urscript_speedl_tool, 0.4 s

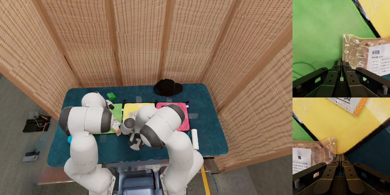R -163 1189 421, -23 96 16, 71 28 -65, 1. L -293 1186 516, 19 96 -19, 73 -27 -63, 1. Camera 1208, 1 84 54, 100 -2 0

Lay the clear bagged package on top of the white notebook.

speedl(in_tool([0.000, 0.000, 0.000, 0.00, 0.00, 0.00]), a=5) # right
rq_move(255) # right
speedl(in_tool([0.009, -0.006, 0.007, -0.01, 0.00, 0.01]), a=5) # left
rq_move(254) # left
